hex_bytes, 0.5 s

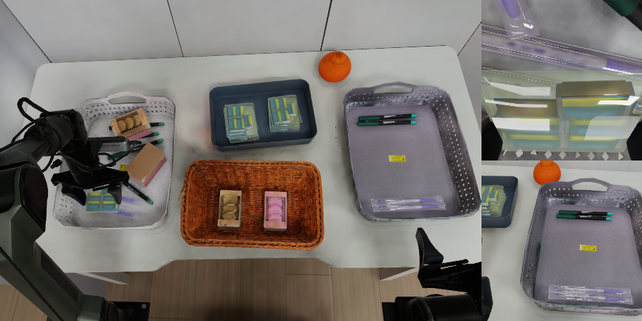R 300 583 123, -4 48 87, 100 -3 6, 100. L -370 808 263, 0 94 -35, 100 1 1, 76. Camera 864, -5 92 40, 100 6 0

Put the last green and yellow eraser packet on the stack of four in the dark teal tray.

8008008008008008000007FA7FB7FC7FD80B80259B
